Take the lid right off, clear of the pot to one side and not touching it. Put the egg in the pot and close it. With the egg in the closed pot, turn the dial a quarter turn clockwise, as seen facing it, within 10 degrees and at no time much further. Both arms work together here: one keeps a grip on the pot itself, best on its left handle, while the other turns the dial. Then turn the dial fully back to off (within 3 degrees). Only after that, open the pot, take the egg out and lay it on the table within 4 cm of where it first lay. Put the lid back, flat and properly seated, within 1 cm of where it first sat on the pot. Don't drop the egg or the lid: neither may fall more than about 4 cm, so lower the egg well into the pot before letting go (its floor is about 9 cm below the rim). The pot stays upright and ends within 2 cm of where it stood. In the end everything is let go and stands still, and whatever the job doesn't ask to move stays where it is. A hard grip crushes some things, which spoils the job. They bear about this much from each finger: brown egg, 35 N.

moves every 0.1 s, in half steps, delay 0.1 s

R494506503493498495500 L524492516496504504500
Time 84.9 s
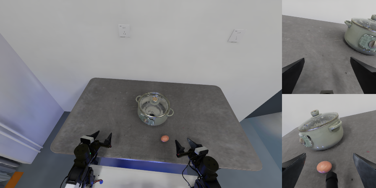C546 R565669317466519592590535526089 L448675332534525591594480471088

R488512503487498489500 L549484531495510507500
R490506505489500489500 L544466534503506506500
R495502507491500491500 L542448540508504503500
R495504507491500491500 L550454543504504504500
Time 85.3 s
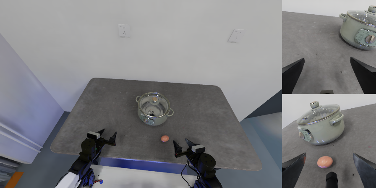C546 R562672317465529589591533524089 L456676335538533586593483466088

R491502507491498489500 L561454546502506504500
R494498505495500492500 L540460534
R496500504495500492500 L539464532504504502494
R494504505491500491500 L552466539500506504494
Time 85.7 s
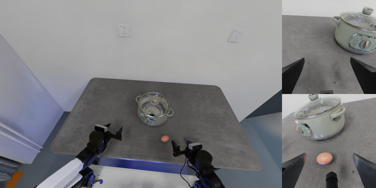C546 R561674317466537587592530523089 L465671342540536584592486462087

R491506507489500489500 L565460546500508504500
R494502505493500491500 L543468532
R496504504493500493500 L541472530500506502500
R494506505491500491500 L552468537498506504500
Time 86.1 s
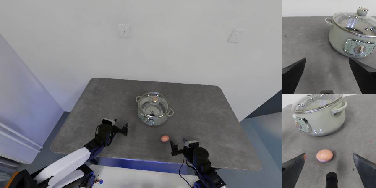C546 R559676318467544583594527522089 L475668348542539582590488459083

R492508505489498489500 L567464544496510504500
R496504504493500493500 L543478528498506504500
R494504505493500493500 L543480528499506506495
R492506505491500491500 L556476535497508506495
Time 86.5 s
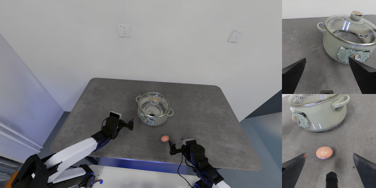C546 R557678319469552580595523522089 L484664354545542579589489455082

R491506507489500489500 L564468542497510506500
R496504504491500493500 L543480528499506506500
R496504504491500493500 L545482526497508506500
R492506505489500491500 L555478533497508506500
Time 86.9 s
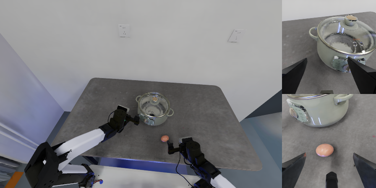C546 R556679319471559575596519522089 L494661360547546576587492451078

R490508505487500489500 L566472540497510506500
R496504504493500495500 L545484526496508504500
R496506504491500493500 L545486526497508506500
R492510505489500491500 L557480533495510509500
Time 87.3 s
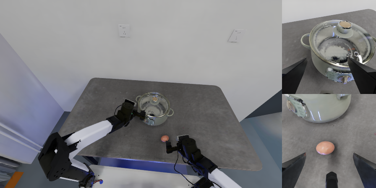C546 R554681320474566571596515522089 L503657366548550572585494448078

R490510505487500489500 L564476536497512508500
R490510505485500489500 L557480533495512509500
R490510505485498489500 L551486527493512509500
R492510505487500489500 L544488522493512509500
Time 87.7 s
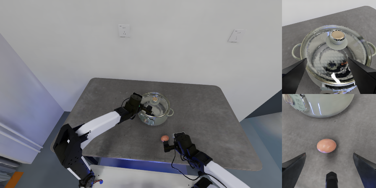C546 R551683321477574564597511522089 L513654373549554568582496443078

R492510503489500489500 L536492517495512509500
R494508505489500491500 L531494513495512507500
R496508504489500491500 L527494511495510507500
R496506502491500493500 L521496510497508506500
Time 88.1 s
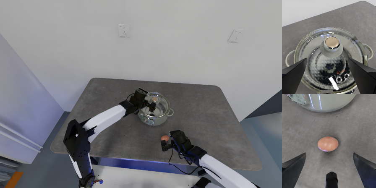C546 R550685321481580557597507523089 L519652376551559563579498438078

R498504500495500494500 L513498507498504504500
R498504502493500495500 L515498507498506504500
R498504504491500493500 L519496508496508504500
R496506502489500491500 L519496510496510504500
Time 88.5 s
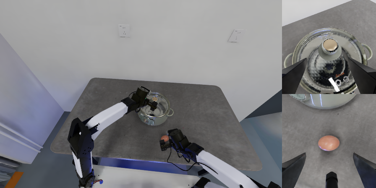C546 R549686322484583553597504523089 L522651377551562560577499436078

R496508500489500491500 L517498508495510507500
R500506502493500495500 L513498507496506504500
R502502502 L508500503
L506502501
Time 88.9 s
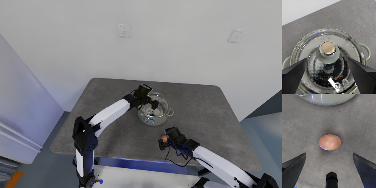C546 R548687322486586548597502524089 L524651378551565556574499433078

L506500503
L506500503
L506500501
hold
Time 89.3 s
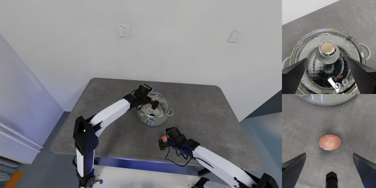C546 R548687322486587548597502524089 L524651379552565556574499433078

hold
hold
R498524516 L516518515
R493550531 L527536531
R490558537 L532548537
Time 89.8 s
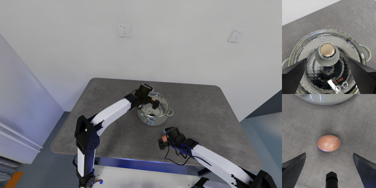C546 R548690324488587547597501523089 L526653380552565556574499433078

R486550538 L530542535
R485538532 L523526530
R488530523 L518518522
R491514513502500502494 L509508513502500498494
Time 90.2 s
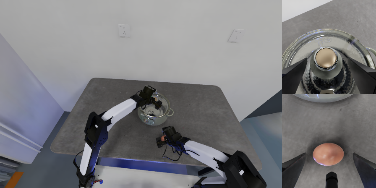C546 R546700330488587548597501523089 L531661386552565555574499432078

R494504505500500502494 L503502508502500498494
R496500500500500502488 L498498504502500500488
R498502500500498500488 L498500502500498500488
R498502498500498500488 L498502502500498500488
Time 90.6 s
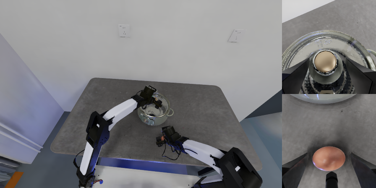C546 R546701331488587548597501523077 L532662387552564556573499432066

R498502498500500502488 L498502502500498500488
R498500500500500502488 L498502502500500500488
R498500500500498500488 L498502502500500500488
R498500500500498500488 L498502500500500500488
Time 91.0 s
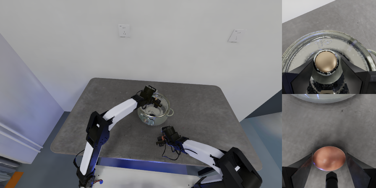C546 R546701331488587548597501523060 L532662387552564556574500432048

R498500500500500500488 L502502498500500500488
R500500500500500500494 L502502498500500500488
R500500500500500500494 L502502498500500500494
R500500500500500500494 L502502498500500500494
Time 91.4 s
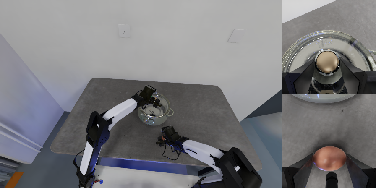C546 R546701331488587548597501523058 L532662388552564556574500433045

R500482500500500500504 L502488498500500500494
R500464500 L502474498500500500504
R500450500 L502460498
R500448498 L502448500
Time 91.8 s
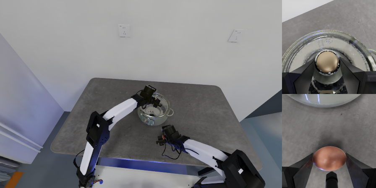C546 R546697331487587548597501523058 L532662387551566555574499433045

R501448494 L502434504
R503446494 L505422508507500493500
R504466496 L507430511509500491500
R504488496 L507444511511500491500
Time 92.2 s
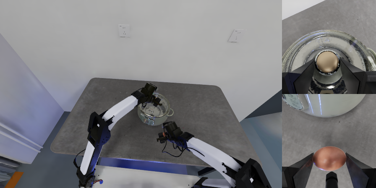C546 R545687331487586548597502523058 L531658386549569553574499432045

R504500496 L505460512509500491500
L505460512509500491500
L505458512511500491500
L505456514511498491500
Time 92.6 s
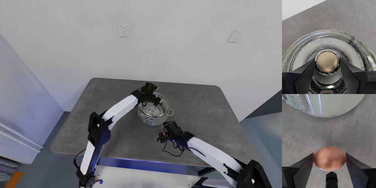C546 R546687331487587548597501523058 L531657386549570552574499432045

L505460512511498491500
L503466510507500493500
L500480504504500496500
L498492502
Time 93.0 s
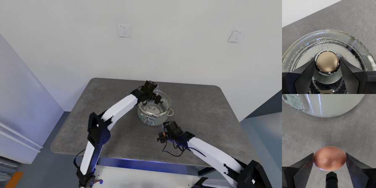C546 R546686331487587548597501523058 L532652387551566555574499432045

hold
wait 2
R497472514 L472500501500496500500
R495446527 L444500504500492500500
R495442531 L438496508500490500500
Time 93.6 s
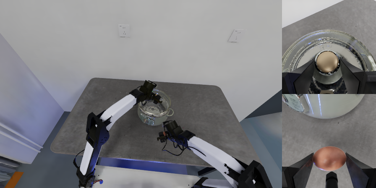C546 R545683332487587548597501523058 L530652386551566555574499433045

R497450528 L433492513504488500500
R493448533 L431494509504490500500
R490442539 L426496507502490500500
R494464525 L450496507502494500500
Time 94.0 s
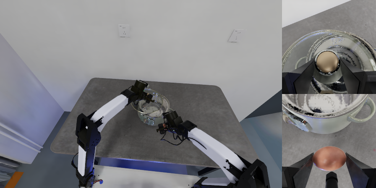C546 R544671340488586549598501522058 L515651388546566560579499439045

R493472529 L450496507502494500500
R488468541 L442498504500494498500
R483456554 L426498505500492500500
R489472535 L446498507502494500500
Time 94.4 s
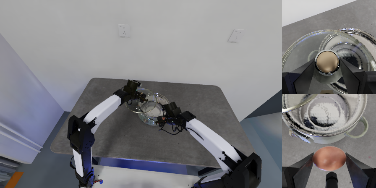C546 R542663347488586549598501522058 L504651389544566561582498443045

R486488540 L447498509502494500500
R481496554 L446498503502496498500
R477494569 L428498505500492500500
R484496546 L448496507502494500500
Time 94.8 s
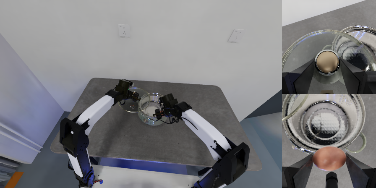C546 R539659357488587549598501522058 L492651390541565564585498447045

R482512544 L448498505502494500500
R479524554 L444500502500496500500
R475532569 L428500505500494500500
R483520548 L446500505
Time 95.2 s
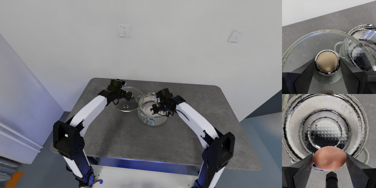C546 R535661367489587548598500522058 L480650391538565566588499452045

R482524546 L454502503500494500500
R479532554500496502500 L460502500498496498500
R476546565 L448498503500494498500
R482532544 L462500502
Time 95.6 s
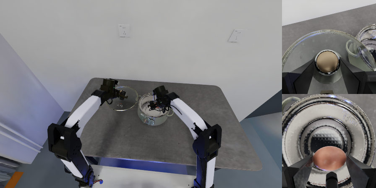C546 R532666377489587548598500522058 L469649393534565568590499457045

R484534542 L470502501500496500500
R481544548 L478502500498496500500
R479560554 L470500501500492500500
R487542535 L478502500
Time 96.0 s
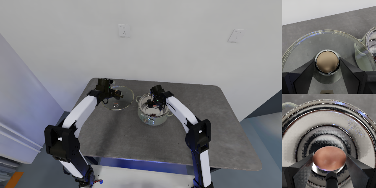C546 R529673386489587548597500522058 L462649393530565570592499461045

R489542529 L478502500500492500500
R489554533 L474502503500490498500
R491564529 L480500502500490498500
R494558519 L490500503
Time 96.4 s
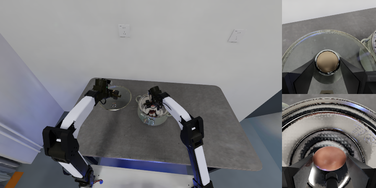C546 R527682391489587548597500522058 L457649393526565571594500466045

R495540515
R495534513
R497526508
R499516506
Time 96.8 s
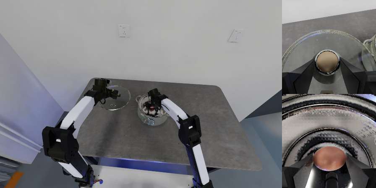C546 R527688393489587548597500522058 L456649394525565572595500468045

R498510504500498502522
R498510504498498500522
R498512502498498500514
R500512500
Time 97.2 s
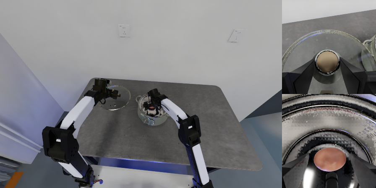C546 R526689394488586549597500523078 L456649394525565572595499468045

R502512498
R500508500
R500504500
R500478496
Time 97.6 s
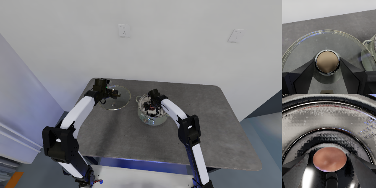C546 R526690393488587548597501523079 L456649394525565572595499468045

R501454492
R503432488
R503426486
R502438484
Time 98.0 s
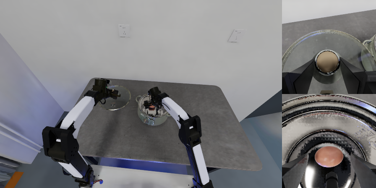C546 R527683393488587548597501523079 L456649394525565572595499468045

R500456484
R501464486
R501464488
R501466490
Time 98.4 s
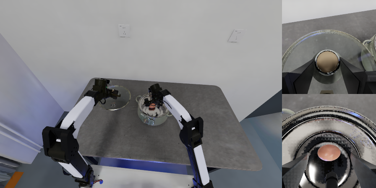C546 R527676391488587547597501523079 L457649394525565572595499468045

R501472492
R499474492
R499476492
R499476492
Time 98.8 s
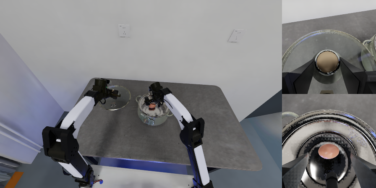C546 R527672390488587547597501523079 L457649394525565572595499468045

R501478492
R499480494
R499484494
R500488496
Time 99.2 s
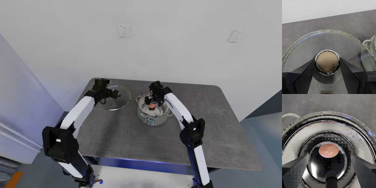C546 R527670390488587547597501524079 L457649394525565572595499468045

R500490496
R500490496
R500490496
R500492496
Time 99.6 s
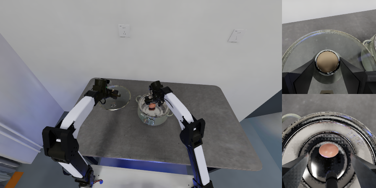C546 R527669390488587547597501524079 L457649394525565572595499468045

R500498498
R500498498
hold
hold
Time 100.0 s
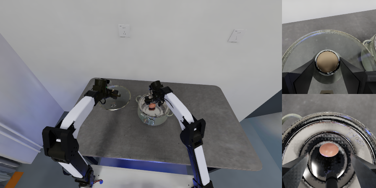C546 R527668389488587548597501524079 L457649394525565572595499468045

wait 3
R489496473506510499500
R479490446514520499500
R478484464514518501500
R479480470516518502494 L524494498500506500500
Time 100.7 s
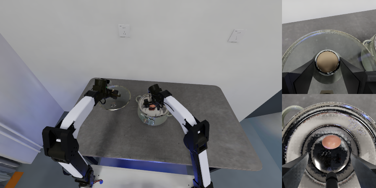C546 R525668382491586550598499519079 L457649394525565572595499468045

R490490457514522499494 L548490495500510500500
R481486446514522499493 L560486494500510500500
R473484446516522500488 L564488494500508500500
R479490446516524498489 L566494496498508502500
